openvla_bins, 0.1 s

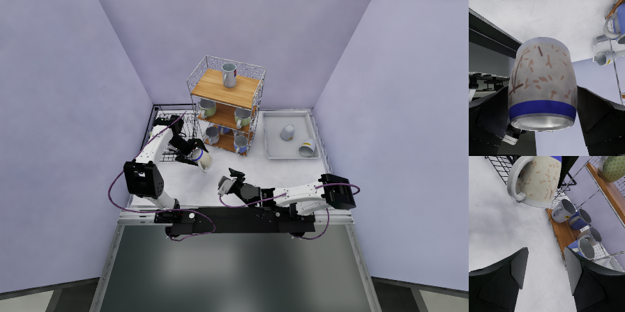R -35 87 815, -70 -55 46, 53 -83 -19, 54. L -161 11 849, 50 53 69, 41 -84 35, 80. Camera 956, -1 -50 -87

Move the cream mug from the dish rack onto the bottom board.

128 128 129 128 128 127 152 132 129 129 122 130 117 108
